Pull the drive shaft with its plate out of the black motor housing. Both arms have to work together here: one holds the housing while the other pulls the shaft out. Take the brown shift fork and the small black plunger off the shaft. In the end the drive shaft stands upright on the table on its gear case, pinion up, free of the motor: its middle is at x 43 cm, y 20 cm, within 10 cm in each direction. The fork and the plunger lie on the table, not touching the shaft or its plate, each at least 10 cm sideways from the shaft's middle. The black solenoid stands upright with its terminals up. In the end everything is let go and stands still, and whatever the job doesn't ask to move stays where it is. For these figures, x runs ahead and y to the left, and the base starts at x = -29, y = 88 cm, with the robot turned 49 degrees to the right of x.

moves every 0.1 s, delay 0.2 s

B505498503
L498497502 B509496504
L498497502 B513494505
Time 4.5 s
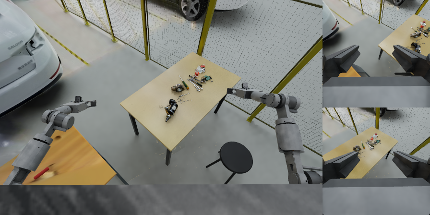C555 R612681413503566575600498498075e613635273 L380695399502568573600497500074e376637258 E500556

L499498502 B516492506
B518491506
B518490506
B518490507
B518490507
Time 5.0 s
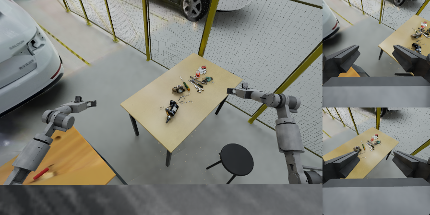C555 R619679415503566575600498498075e620633274 L387693400502568573600497500074e383635260 E500556

B518490507
B518490507
B518490506
B518490506
B518490506
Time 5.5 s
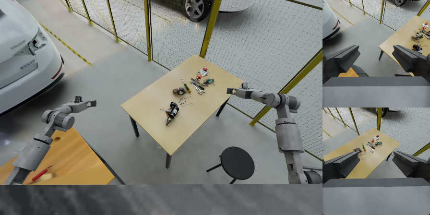C556 R612682413503566575600498498075e612636272 L380696399502568573600497500074e374638259 E500556

B518490507
B518491507
B518491507
B518491507
B518490506
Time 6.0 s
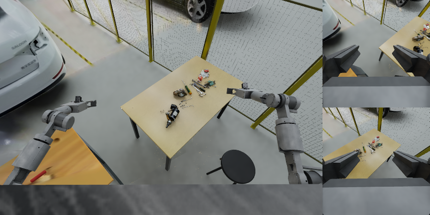C556 R619686412503566575600498498075e619641272 L387701399502568573600497500074e382643258 E500556

B518490506
B518490506
B518490506
B517490507
B517490507
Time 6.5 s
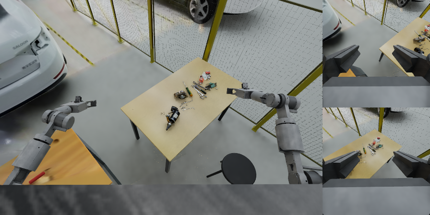C555 R618685410503566575600498497075e618639270 L386699398502568573600497499074e380641258 E500556

B517490507
B518490506
B518491506
B518491507
B518490506
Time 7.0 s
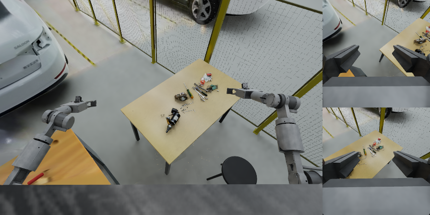C556 R619686413503566575600498498075e620640272 L387700399502568573600497500074e382643258 E500556

B518490507
B518490507
B518490507
B518490507
B518490506
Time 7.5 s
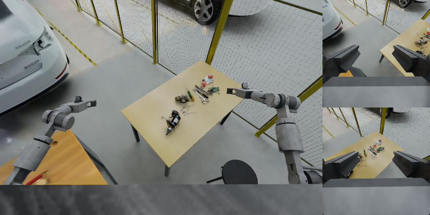C555 R617680417503566575600498498075e617635276 L385695403502568573600497500074e380637263 E500556

B518490506
B518490506
B518490506
B518490507
B517490507
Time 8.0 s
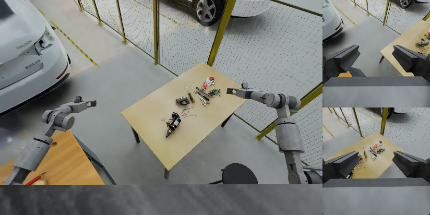C555 R617680412503566575600498497075e617634272 L385694400502568573600497499074e379637260 E500556

B517491506
B517491507
B518491507
B518490506
B518490506
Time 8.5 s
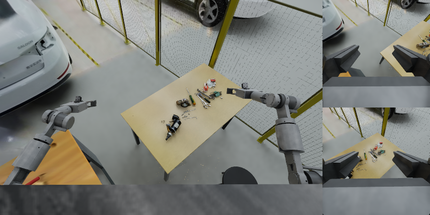C556 R617684411503566575600498498075e618639270 L385699397502568573600497500074e380641256 E500556

B518490506
B518490506
B518490507
B518490507
B518490507
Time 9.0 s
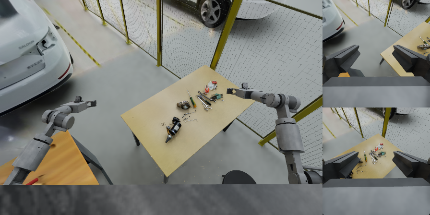C555 R619680416503566575600498498075e620634275 L387694402502568573600497500074e382637261 E500556

B518490507
B517490507
B517490506
B517490506
B513492505
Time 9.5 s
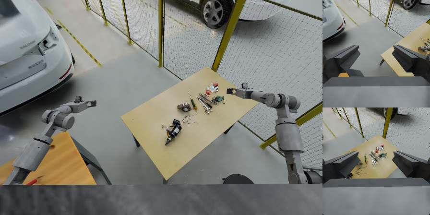C555 R613682416503566575600498498075e614637275 L381697402502568573600497500074e376639262 E500556

B509495503
B505497502
hold
hold
hold
